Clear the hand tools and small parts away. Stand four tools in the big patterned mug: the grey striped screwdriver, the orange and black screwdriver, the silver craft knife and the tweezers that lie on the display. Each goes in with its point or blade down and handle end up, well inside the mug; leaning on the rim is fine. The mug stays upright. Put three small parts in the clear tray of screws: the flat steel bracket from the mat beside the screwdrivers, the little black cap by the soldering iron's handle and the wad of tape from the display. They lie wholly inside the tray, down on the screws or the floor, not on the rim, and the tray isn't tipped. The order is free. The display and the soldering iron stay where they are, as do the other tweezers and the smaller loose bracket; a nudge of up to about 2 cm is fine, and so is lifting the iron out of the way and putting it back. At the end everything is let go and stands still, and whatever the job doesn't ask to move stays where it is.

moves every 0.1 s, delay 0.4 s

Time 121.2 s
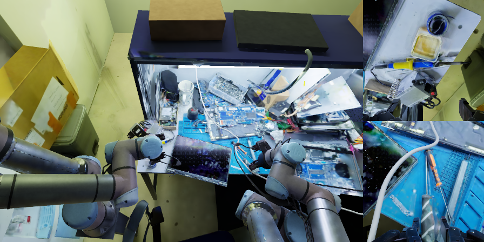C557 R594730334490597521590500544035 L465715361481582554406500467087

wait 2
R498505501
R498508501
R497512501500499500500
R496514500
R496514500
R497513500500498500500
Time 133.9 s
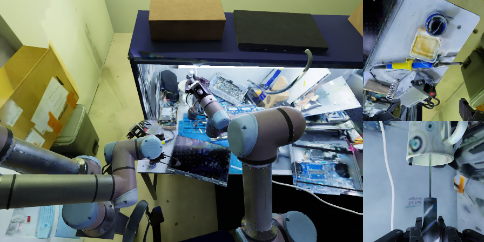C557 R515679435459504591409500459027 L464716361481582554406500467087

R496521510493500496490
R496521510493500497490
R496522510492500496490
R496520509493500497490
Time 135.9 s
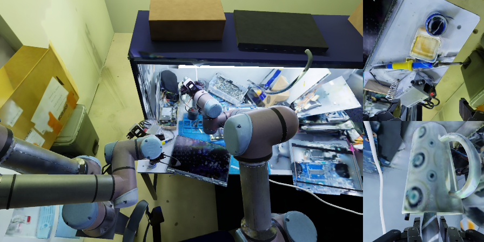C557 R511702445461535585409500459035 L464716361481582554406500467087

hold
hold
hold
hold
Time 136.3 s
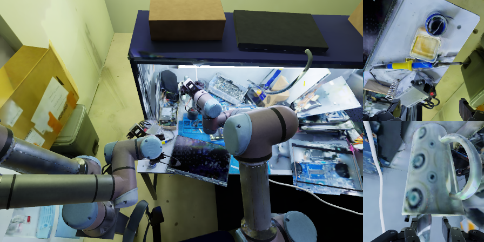C557 R511703445461535585409500459039 L464716361481582554406500467087

R504489492506500503500
R508479484512500506500
R512471476518500508500
R514465471522500510500
R513454460518500508490
R511445451513500506490
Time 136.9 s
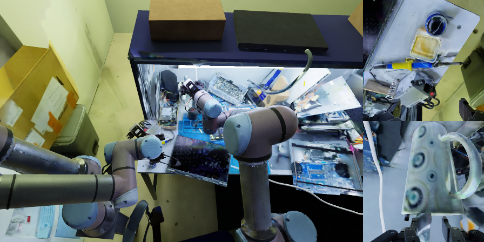C557 R511702445461533586409500459039 L464716361481582554406500467087

R509437443507500503490
R506447453504500502490
R505445450
R504460464
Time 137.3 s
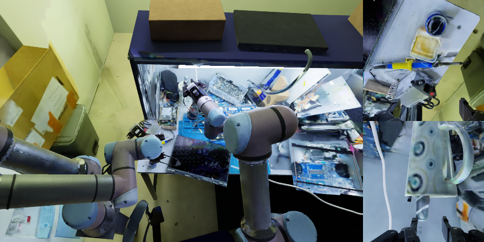C557 R514694438459517590409500459039 L464716361481582554406500467087

R503472474
R502483485
R501491492
R500496496
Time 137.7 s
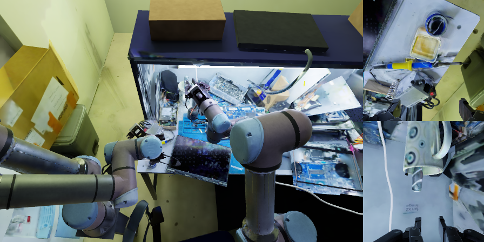C557 R515680426459511591409500459029 L464716361481582554406500467087

R500498497
hold
hold
hold
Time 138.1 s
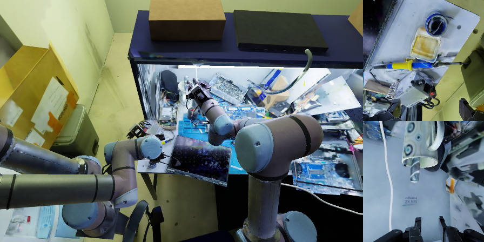C557 R516675422459511591409500459029 L464716361481582554406500467087

hold
hold
hold
R500501502
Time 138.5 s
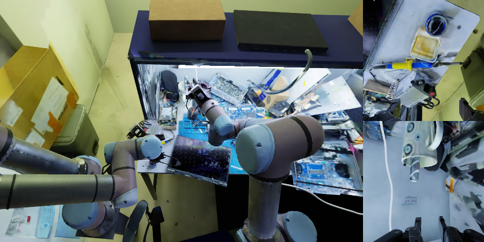C557 R516674421459511591409500459029 L464716361481582554406500467087

R502504504498501498500
R504509506496501497500
R507515510493502495500
R510520513491503493500
R514524515488504491500
R518530517486504488500
R522536517483504486500
R526542516481504484500
R530546513478504483500
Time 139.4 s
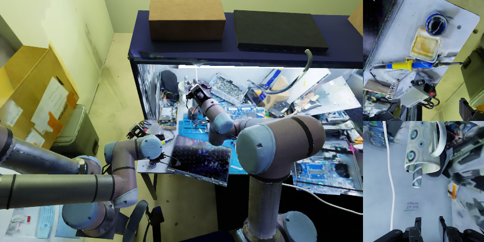C557 R517678423461517590408501460029 L464716361481582554406500467087

R534550509476504482500
R537553504474504481500
R541555498473503480500
R544556491471503479500
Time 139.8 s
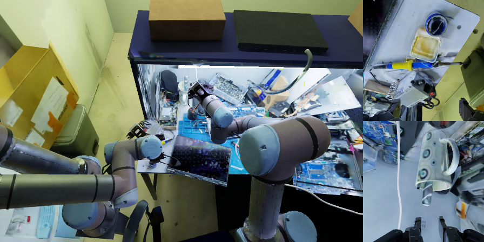C557 R522687427467534588407506463029 L464716361481582554406500467087

R547555484470502478500
R550554476468501478500
R552551468467499478500
R553547461466498479500
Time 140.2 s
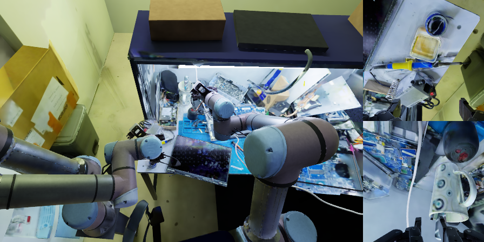C557 R530700428476556579407512464029 L464716361481582554406500467087

R554542454466497480500
R554537447466496481500
R553531442466496482500
R552525437466495483500
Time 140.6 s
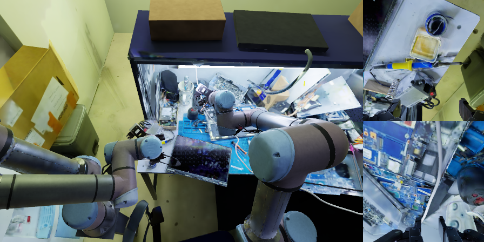C557 R541713423489578561410518461029 L464716361481582554406500467087

R550519434467495484500
R547513433467494486500
R545507433468494487500
R541502434470494489500
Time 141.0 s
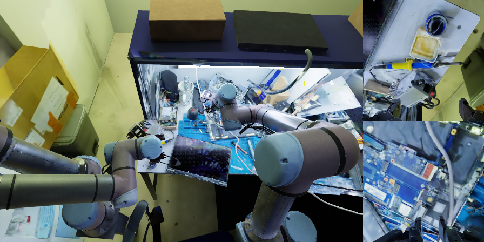C557 R552723412500592539413520454029 L464716361481582554406500467087

R538497437472494491500
R534494441474494492500
R530491446477494493500
R526490452480495494500
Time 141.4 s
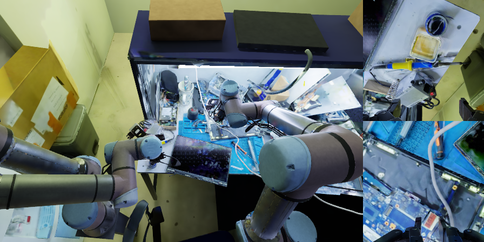C557 R564728396511599512418516445029 L464716361481582554406500467087

R522490460483496496500
R517491468486497497500
R512493477490498498500
R508495486494499499500
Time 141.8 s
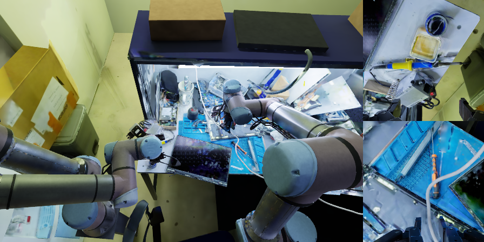C557 R573727379519597487422507438029 L464716361481582554406500467087

R505496492497499499500
R503497497
R502498499
hold
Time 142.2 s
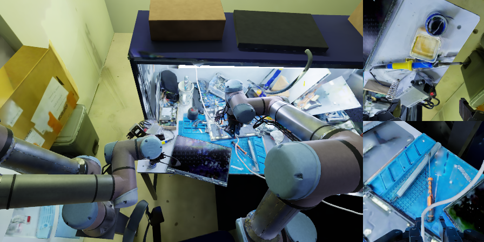C557 R577725371522595477424501435029 L464716361481582554406500467087

hold
hold
R501505499
R501511498
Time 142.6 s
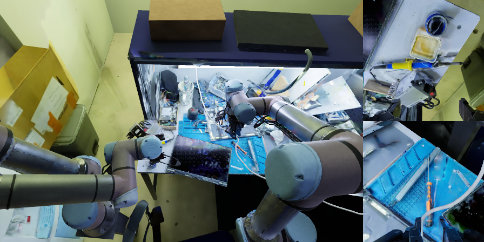C557 R578725369523594474425500434029 L464716361481582554406500467087

R502517496
R502521495
R502522495
R502522495
R502520495499499500500
R501517496
R501516496
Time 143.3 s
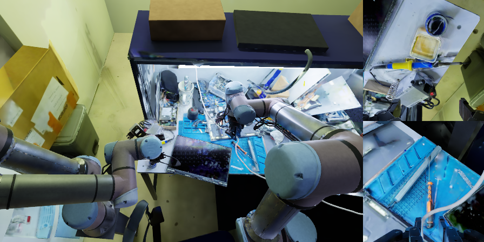C557 R578727369523594475425500434029 L464716361481582554406500467087

R502514496
R502513496
R502513497
R502512497
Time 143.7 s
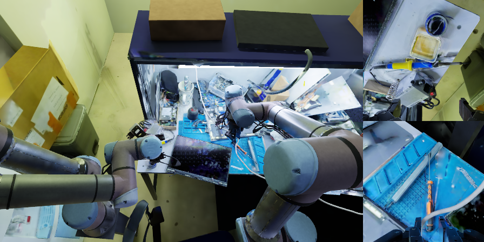C557 R579732368523594475425500434029 L464716361481582554406500467087

R502511497
R502510497
R502509497
R501508497
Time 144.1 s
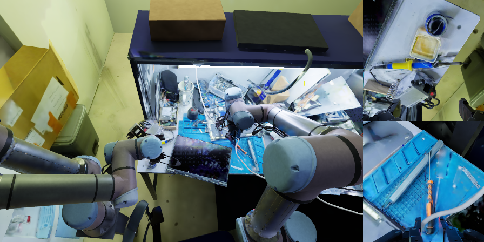C557 R579735367523594474425500434029 L464716361481582554406500467087

R501508498
R501507498
R501507498
R501507498
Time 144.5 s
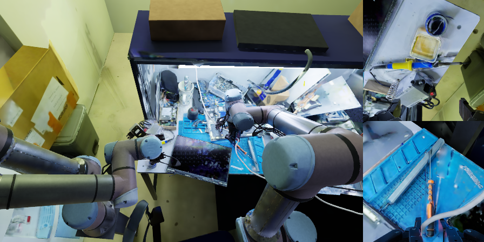C557 R580737367523594474425500434029 L464716361481582554406500467087

R501507498
R501506498
R501506498
R501506498
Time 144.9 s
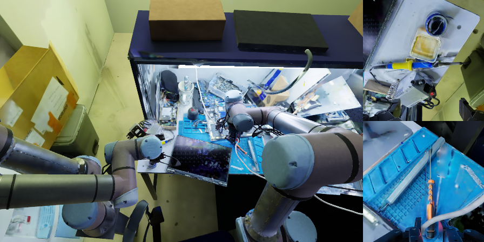C557 R580738367523594474425500434029 L464716361481582554406500467087

R501506498
R501506498
R501506498
R501506498
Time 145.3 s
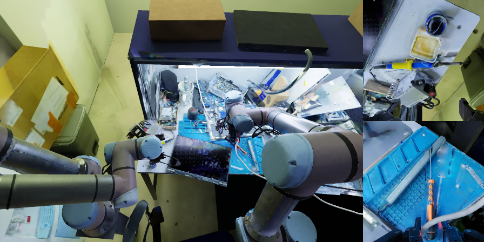C557 R580739366523594474425500434029 L464716361481582554406500467087

R501505498
R500504498
R500503498
R500503498
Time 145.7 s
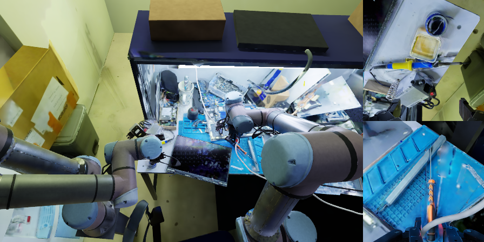C557 R580740366523594474425500434029 L464716361481582554406500467087

R500502499
hold
hold
hold
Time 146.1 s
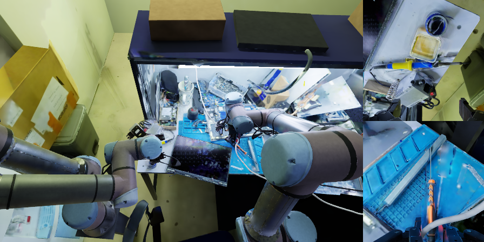C557 R581740366523594474425500434029 L464716361481582554406500467087

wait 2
R500500500500500500471
R500500500500500500471
R500500500500500500471
hold
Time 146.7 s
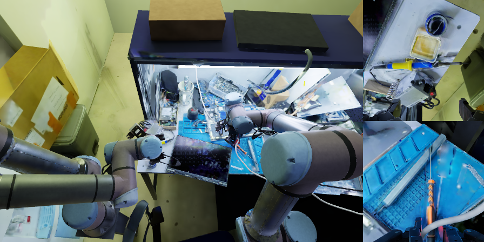C557 R581741366523594474425500434029 L464716361481582554406500467087

R500500500500500500485
R500500500500500500485
R500500500500500500485
hold
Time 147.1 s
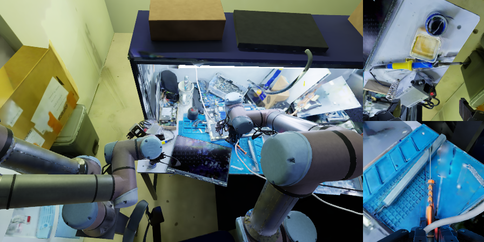C557 R581741366523594474425500434015 L464716361481582554406500467087

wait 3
R500487500
R500475500
R489457489508501501490
R478443479516501502490
R467434468523502502490
R460430459527502503490
R468446467522502502490
R467445465523502502490
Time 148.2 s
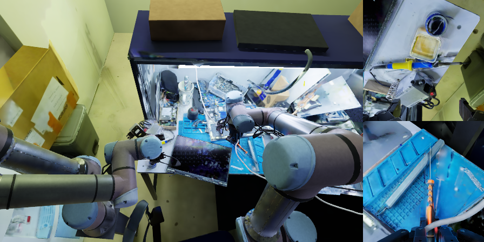C557 R580736365523594475425501434015 L464716361481582554406500467087

R466444463524502503490
R462437460527502503490
R459431456529502503490
R468446465523502502490
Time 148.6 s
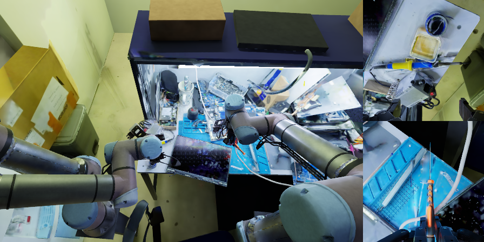C557 R573722358522597492424511436015 L464716361481582554406500467087

R478463475516501502490
R488479485509501501490
R494489493504500501490
R497495497
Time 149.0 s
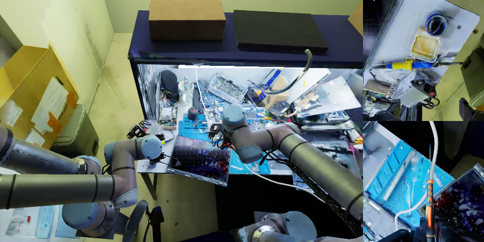C557 R563706348520597514423524441015 L464716361481582554406500467087

R499497498
hold
hold
hold
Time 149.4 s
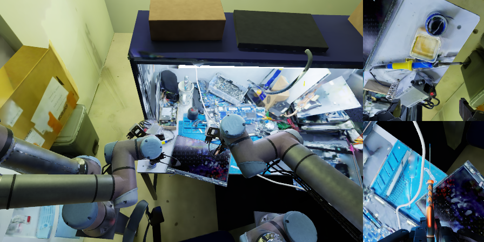C557 R559700344519595523422529445015 L464716361481582554406500467087

hold
hold
R499501502501500500490
R497500506502501500490
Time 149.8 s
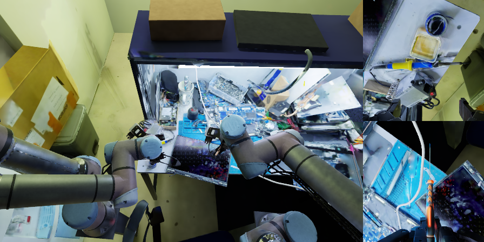C557 R558699343519595524422529445015 L464716361481582554406500467087

R494499513504501501490
R490497522506501502490
R486495531509501504490
R481492540512501505490
R477490548514501507490
R473488555516501508490
R469485561519502509490
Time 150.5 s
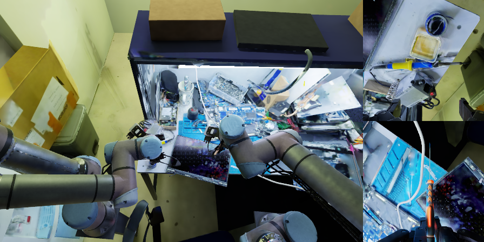C557 R557699346518595526421530446015 L464716361481582554406500467087

R466483566521502510490
R464480569522502511490
R462478572524502512490
R461476573525502513490
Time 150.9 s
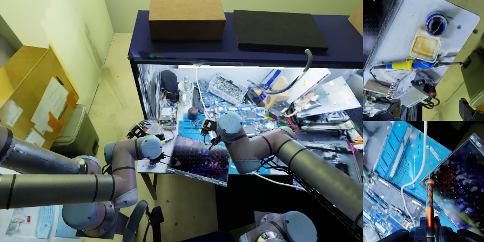C557 R553697357514592536420532450015 L464716361481582554406500467087

R461474573526502514490
R461472571527502515490
R461471568528502515490
R462470565529502516490
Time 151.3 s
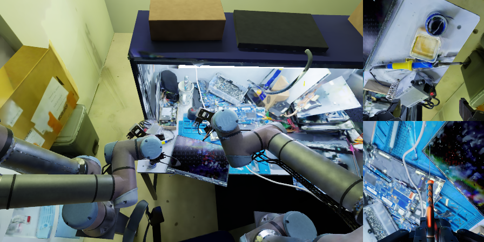C557 R545693373507585552416534457015 L464716361481582554406500467087

R463469560529502517490
R465469555530502517490
R468470549529502518490
R471471542529502518490
